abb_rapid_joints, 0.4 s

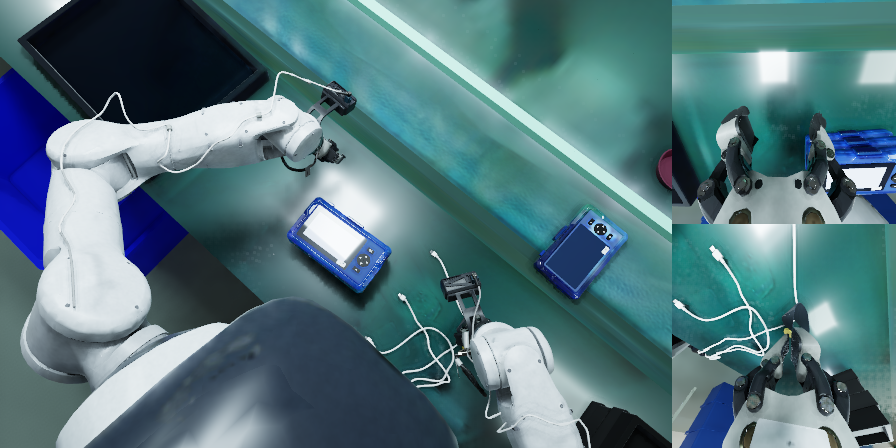R joints -28 -36 16 -114 -32 4 79, 371 -186 106, 18 8 -98, 83 -55 11, 2. L joints 43 -35 -35 -98 22 34 -61, 471 304 101, 37 -1 -93, 0 -100 0, 77. Camera 182 16 1020, 18 16 -97, 67 -75 0
T_ROB_R: MoveAbsJ [-27.5,-36.1,16.1,-114.4,-31.7,3.6,78.6], vmax, fine, tool0;
T_ROB_R: g_MoveTo 2.2;
T_ROB_L: MoveAbsJ [42.5,-35.5,-35.5,-98.0,22.1,34.0,-60.7], vmax, fine, tool0;
T_ROB_L: g_MoveTo 77.4;

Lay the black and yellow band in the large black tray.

T_ROB_R: MoveAbsJ [-29.2,-31.7,16.1,-108.8,-28.8,-7.0,72.5], vmax, fine, tool0;
T_ROB_R: g_MoveTo 27.8;
T_ROB_L: g_MoveTo 78.0;
